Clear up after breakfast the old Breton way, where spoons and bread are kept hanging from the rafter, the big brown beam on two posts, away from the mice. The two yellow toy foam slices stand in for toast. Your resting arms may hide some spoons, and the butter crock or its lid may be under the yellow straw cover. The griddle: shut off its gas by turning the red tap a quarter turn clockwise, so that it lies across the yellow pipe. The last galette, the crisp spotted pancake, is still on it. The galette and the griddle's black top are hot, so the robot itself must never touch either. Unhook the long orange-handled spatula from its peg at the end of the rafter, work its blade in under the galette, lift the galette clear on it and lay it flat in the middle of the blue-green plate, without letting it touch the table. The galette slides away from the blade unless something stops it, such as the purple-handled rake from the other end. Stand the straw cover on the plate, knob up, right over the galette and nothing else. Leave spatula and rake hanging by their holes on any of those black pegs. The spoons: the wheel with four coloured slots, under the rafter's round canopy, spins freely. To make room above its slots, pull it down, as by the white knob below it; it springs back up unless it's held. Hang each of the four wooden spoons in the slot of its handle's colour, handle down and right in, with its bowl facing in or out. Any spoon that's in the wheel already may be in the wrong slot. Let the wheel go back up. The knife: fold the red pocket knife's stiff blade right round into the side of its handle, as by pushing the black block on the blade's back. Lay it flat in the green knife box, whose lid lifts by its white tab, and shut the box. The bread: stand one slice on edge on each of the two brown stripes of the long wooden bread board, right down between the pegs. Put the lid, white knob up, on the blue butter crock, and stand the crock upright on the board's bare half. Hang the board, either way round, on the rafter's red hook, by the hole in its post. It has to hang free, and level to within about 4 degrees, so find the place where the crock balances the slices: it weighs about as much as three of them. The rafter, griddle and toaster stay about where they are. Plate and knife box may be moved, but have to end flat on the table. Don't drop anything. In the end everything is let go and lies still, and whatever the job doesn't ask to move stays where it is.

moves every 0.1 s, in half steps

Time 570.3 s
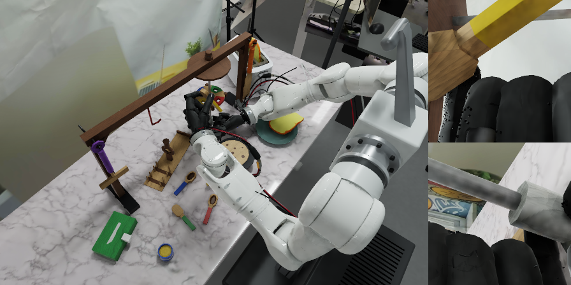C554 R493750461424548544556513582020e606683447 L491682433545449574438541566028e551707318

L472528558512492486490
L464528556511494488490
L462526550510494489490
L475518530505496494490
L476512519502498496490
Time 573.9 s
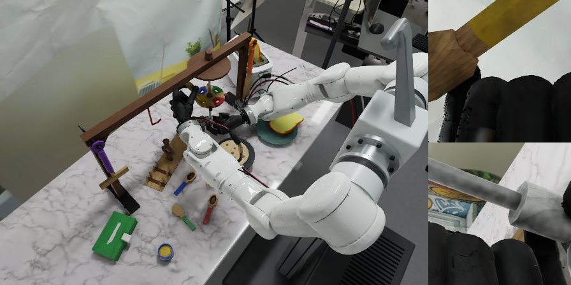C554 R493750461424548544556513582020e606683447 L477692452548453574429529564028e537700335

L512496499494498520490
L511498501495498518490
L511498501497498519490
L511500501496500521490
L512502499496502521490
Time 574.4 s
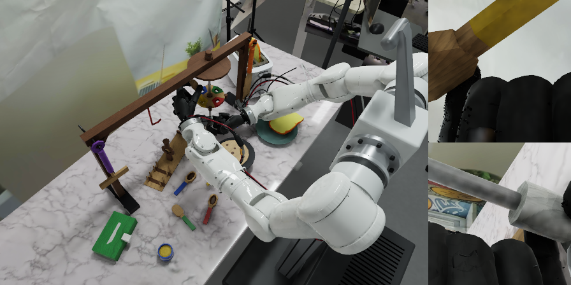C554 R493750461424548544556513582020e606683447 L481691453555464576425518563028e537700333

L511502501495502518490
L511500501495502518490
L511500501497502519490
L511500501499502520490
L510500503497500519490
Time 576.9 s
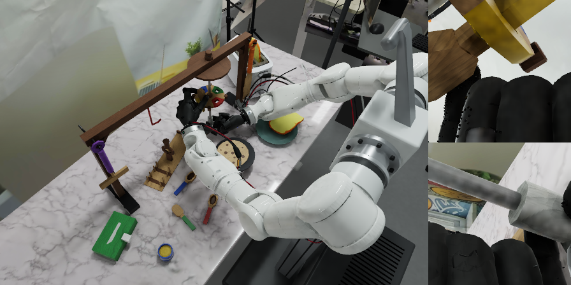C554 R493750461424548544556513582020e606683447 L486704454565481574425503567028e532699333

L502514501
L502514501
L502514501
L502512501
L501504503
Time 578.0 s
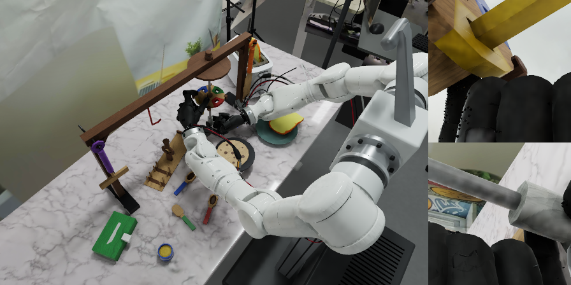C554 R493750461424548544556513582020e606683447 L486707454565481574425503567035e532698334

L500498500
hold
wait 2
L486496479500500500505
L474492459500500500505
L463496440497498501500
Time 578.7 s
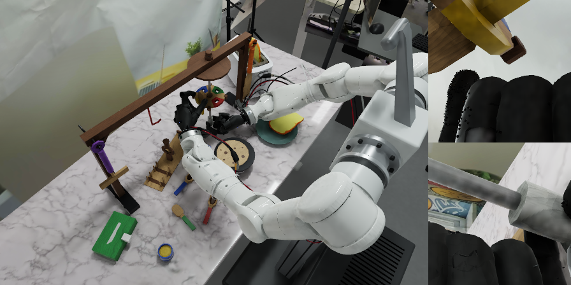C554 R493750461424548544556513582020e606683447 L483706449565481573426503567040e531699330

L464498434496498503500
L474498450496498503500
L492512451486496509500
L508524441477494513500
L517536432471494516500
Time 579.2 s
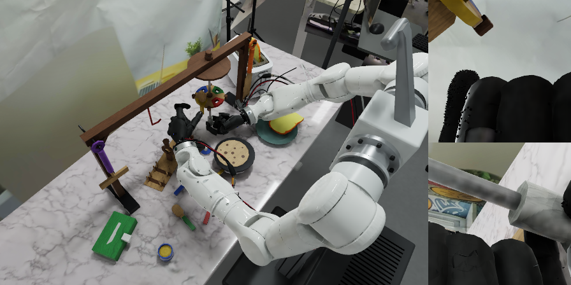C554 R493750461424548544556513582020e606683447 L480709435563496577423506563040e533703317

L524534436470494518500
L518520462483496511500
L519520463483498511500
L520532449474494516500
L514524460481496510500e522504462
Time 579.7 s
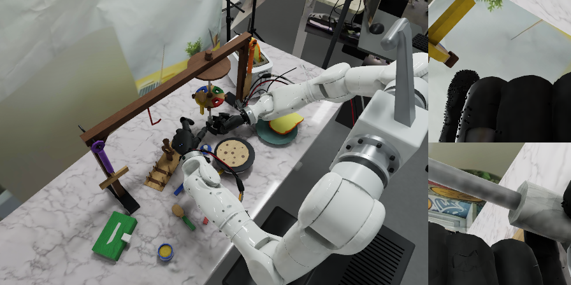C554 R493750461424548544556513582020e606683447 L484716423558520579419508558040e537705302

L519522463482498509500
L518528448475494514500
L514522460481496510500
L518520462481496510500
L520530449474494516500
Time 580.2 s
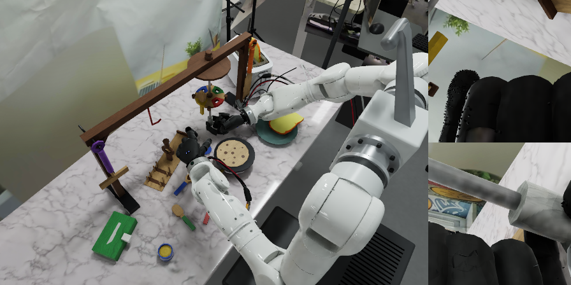C554 R493750461424548544556513582020e606683447 L487722413551540576415510552040e542704293

L518524462482498509500
L519522463482498509500
L520530449474494516500
L519524463481496510500
L521522464482498509500
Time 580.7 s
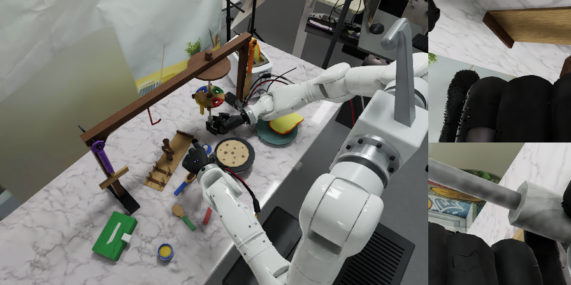C554 R493750461424548544556513582020e606683447 L491728403544558569412510547040e545702283

L519532447474494516500
L518524462481496510500
L521524464482498509500
L520530449475494514500
L519526463482496509500
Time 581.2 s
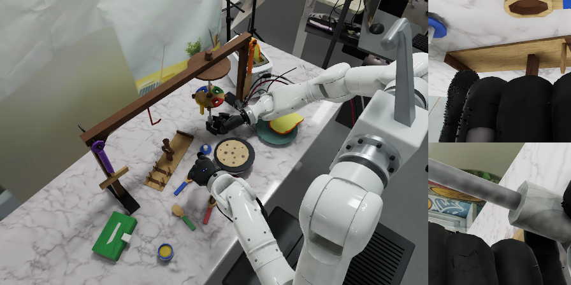C554 R493750461424548544556513582020e606683447 L494735392533575557409509541040e547699275

L523524465482498509505
L520530449472496515505
L519524463480498508500
L521524464482496509500e517494484
L519532447474494516500e521492482
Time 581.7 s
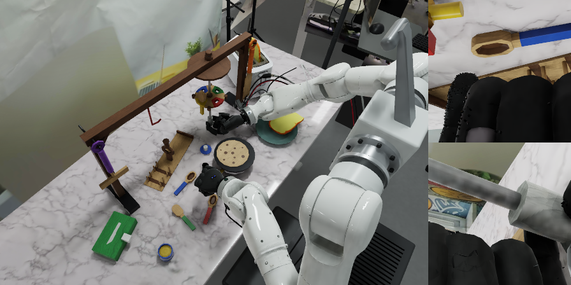C554 R493750461424548544556513582020e606683447 L498741381521588542407505535044e549696270

L523526465483496507500
L518522469485498508500
L515522463480496512500
L522526462480496508500
L516516479489498503500
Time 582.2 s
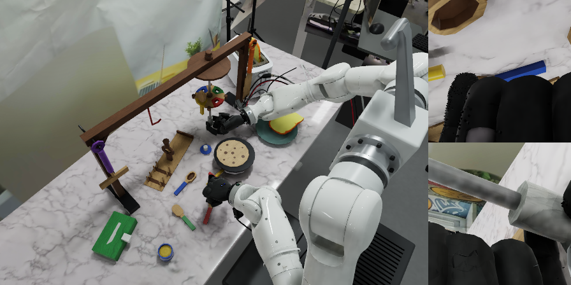C554 R493750461424548544556513582020e606683447 L502746372512595529405503531044e552695268

L509514482491500504500
L507514479488498505500
L509516478489498503500
L509512482492498503500
L508512484492498503500
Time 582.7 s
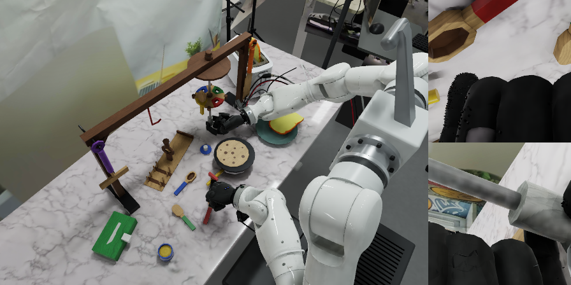C554 R493750461424548544556513582020e606683447 L503749368508597522404501529044e552694267

L507512486494500503500
L507512486494500503500
L506510485492498503500
L506508489495498502500
L505504496
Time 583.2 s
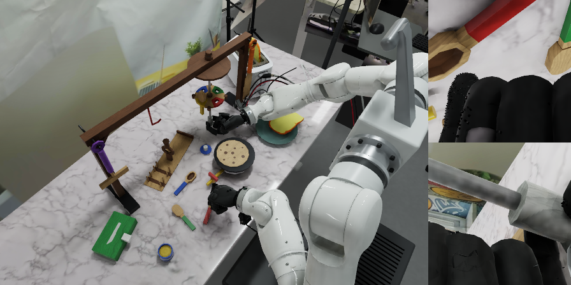C554 R493750461424548544556513582020e606683447 L504750366505598517404500528044e553694267

L504504497
hold
hold
L479498518
L461494536
L459490535
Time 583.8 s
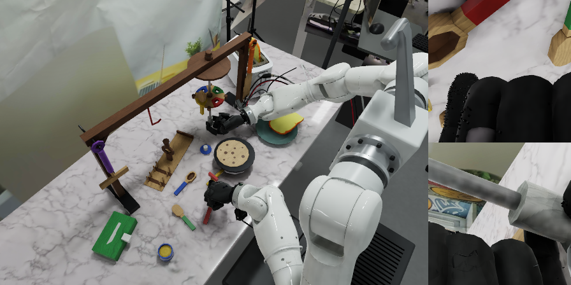C554 R493750461424548544556513582020e606683447 L500750370505598517404500529044e551697270

L472510524
L480526517
L488522510
L495520504
L500522504
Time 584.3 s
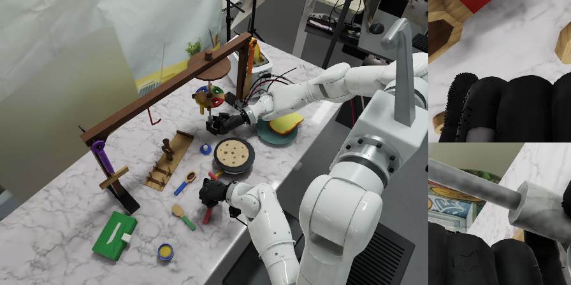C554 R493750461424548544556513582020e606683447 L496754373504598517404499528044e550699274

L502524501
L500518500
L500514500
L499514502500500500492
L499514502500500500492
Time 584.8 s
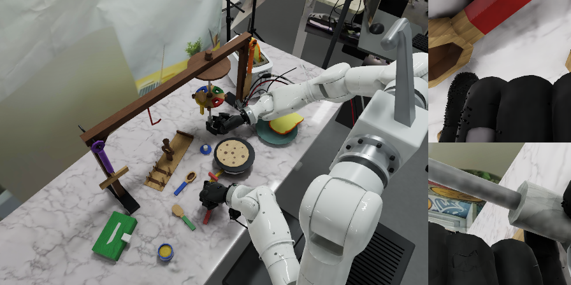C554 R493750461424548544556513582020e606683447 L496759373504598517404499529042e551700275

L500514500
L502508501e511504506
L502506501501498498483e509504505
L501506498499498497483
L498506495498500499472
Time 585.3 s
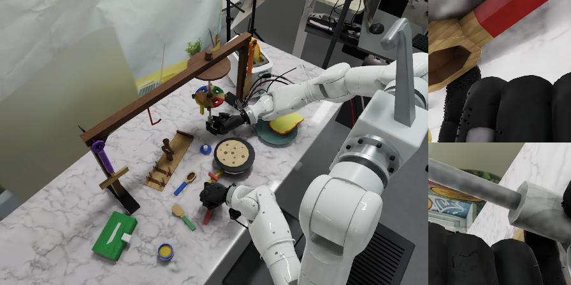C554 R493750461424548544556513582020e606683447 L496760374505598518404500528029e552700276

L498506495498500499475
L499504497498500499476
L499504497498500499476
L498506495
L498506495
L500504496
L500504496
L500506496
L500506496
L498504495
L498504495
L500506496
L500474496
L500444496
L503428504514500498490
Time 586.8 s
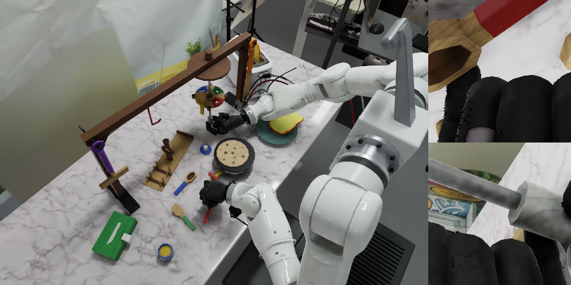C554 R493750461424548544556513582020e606683447 L497753373506598519404500528028e551699274

L511434506524500497490
L518446500529498492490
L521448504534498491490
L520450501537498490490e545478465
L521452499537496490490e551478468
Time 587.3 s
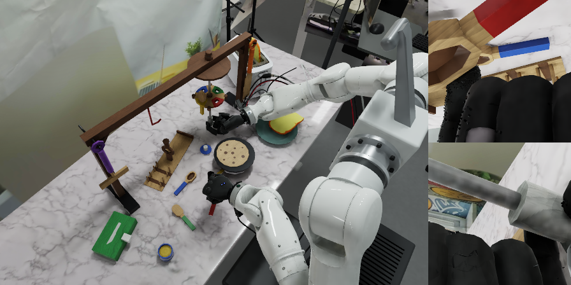C554 R493750461424548544556513582020e606683447 L502739375513587547404499527028e558694266

L521452502537496490490
L521452507536498492490
L518452514534498491490
L515454519535498489490
L512452529537498490490
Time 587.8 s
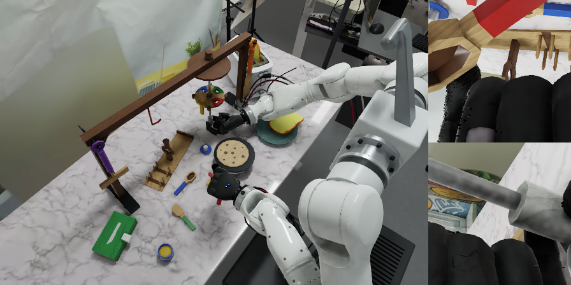C554 R493750461424548544556513582020e606683447 L507726380519566573403500525028e567691263

L508454536534498491490
L505452547534498491490
L503452556536498492490
L501450568536498492490
L496452577534498491490
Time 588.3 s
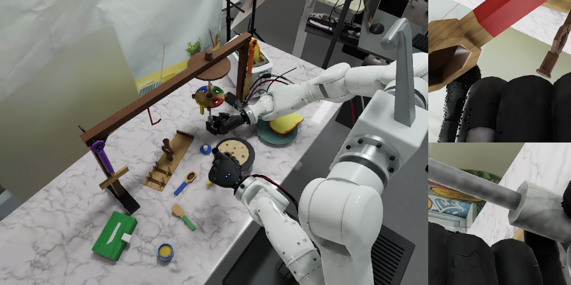C554 R493750461424548544556513582020e606683447 L508714393521538590403500523028e572696272

L492456575530500491490
L493464571526500493490
L492468568523498494490e505528568
L497482541513500496490e506516544
L495480540513500498490
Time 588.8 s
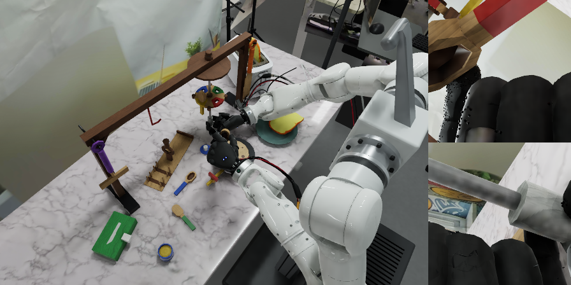C554 R493750461424548544556513582020e606683447 L506706408522519596402501522028e573703287

L490474554518500496490
L491466570523500494490
L494480546513500496490
L495480545513500496490
L493472557518500496490
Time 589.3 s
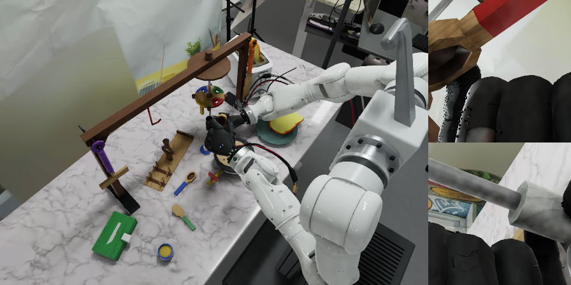C554 R493750461424548544556513582020e606683447 L504700421521503598402502521028e571706300

L493466569522500496490
L494478546515500497490
L494482546513500496490
L491474556519498494490
L492468568522500493490
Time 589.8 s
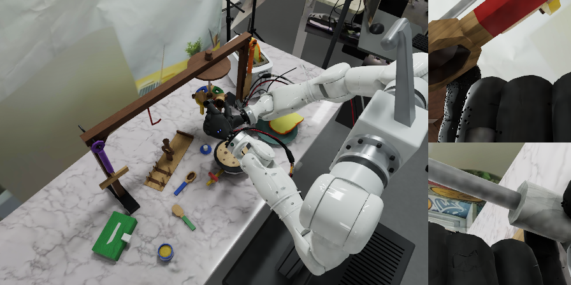C554 R493750461424548544556513582020e606683447 L502693435520486597402503521028e569707314

L495482545513500498490
L482498531505500498490
L467508533
L452504522
L446500508
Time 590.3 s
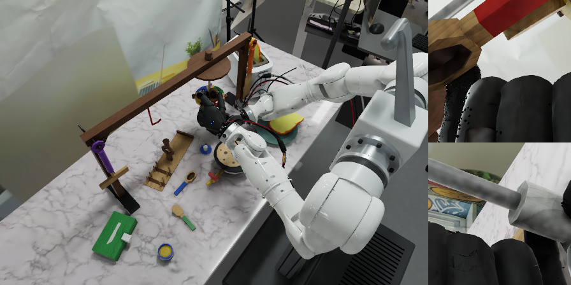C554 R493750461424548544556513582020e606683447 L495693443520482596402503521028e564706324

L444500504e452500509
L444500507e450500510
L447498515
L450498522
L457500523
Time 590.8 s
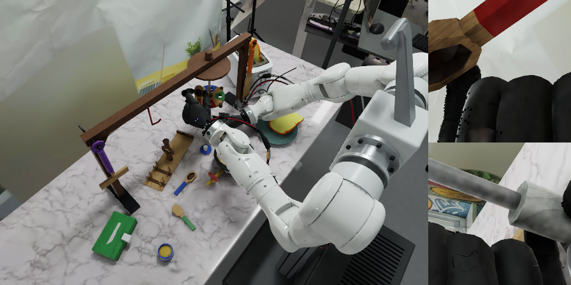C554 R493750461424548544556513582020e606683447 L483693447520482596402503521028e554705328

L465500524
L476498524
L483496520
L486498518
L485498517
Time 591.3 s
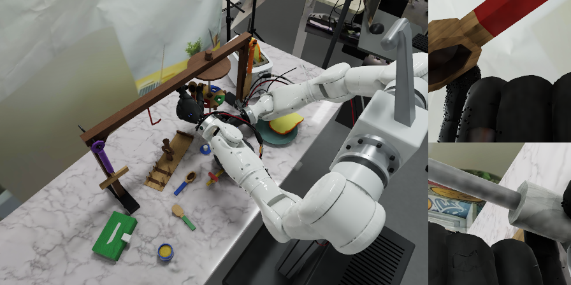C554 R493750461424548544556513582020e606683447 L478693452520482596402503521028e549703332

L476488494
L467478472e479504480
L483478446503506495490e492514455
L509484435503514490490
L516490439502512488490
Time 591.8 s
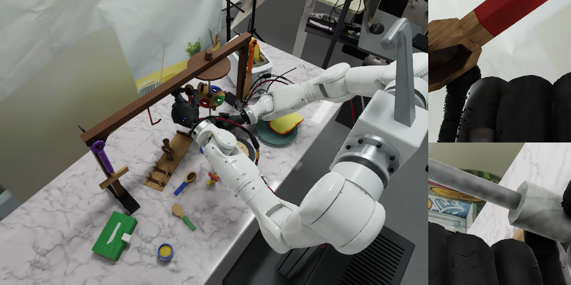C554 R493750461424548544556513582020e606683447 L476689442525480595404508527028e548705325

L517488437500512487490
L525484434500516487490
L528484429502516488490
L518490453502508492490
L520490457501510489490
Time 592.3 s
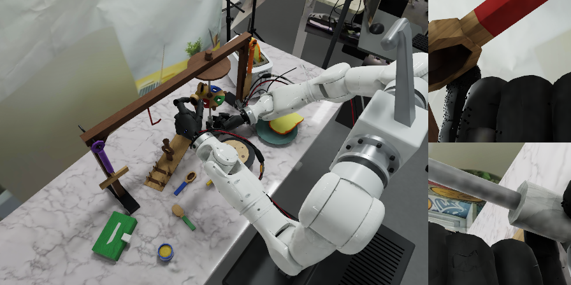C554 R493750461424548544556513582020e606683447 L482686429534475591410518539028e552708313

L531488449500518482490
L527488449500516487490
L528488463500516487490
L532490474501516485490
L527492478501514485490
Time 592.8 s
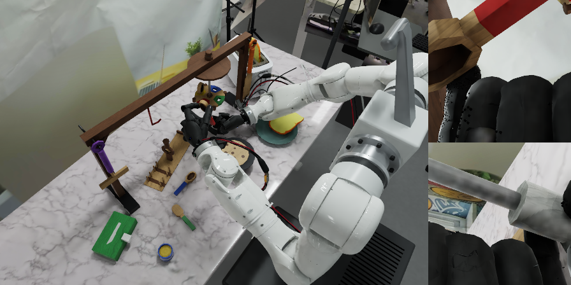C554 R493750461424548544556513582020e606683447 L490684420543469585420531552028e555708305

L516496486500510491490
L514496491499510493490
L516496495500510491490
L515496497502508492490e508500502
L513498496501508494490
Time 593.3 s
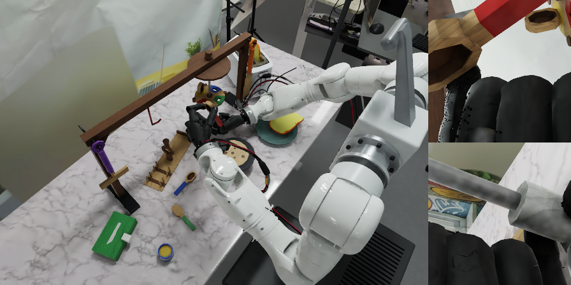C554 R493750461424548544556513582020e606683447 L494683418548465580428536559028e555708303

L513498496499508493490
L513496496499508493490
L511496497501506494490
L505498498
hold
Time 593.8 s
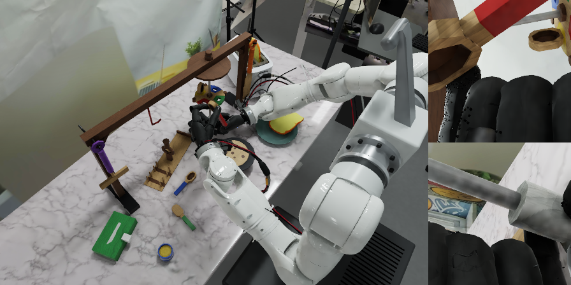C554 R493750461424548544556513582020e606683447 L497682418550463578432539562028e556708304

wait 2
L495508527510496489490
L487516554519490481490
L492516545514494487490
L482510543514494487490
L464508551518490482490
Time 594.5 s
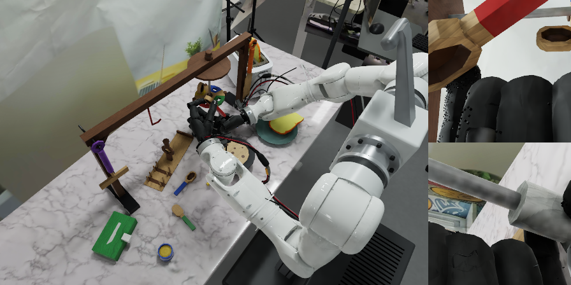C554 R493750461424548544556513582020e606683447 L493685428539447575433539563028e558708314

L471510548515492485490
L465512545510494489490
L457512548510494489490
L457512548509496491490
L463512537505498496490
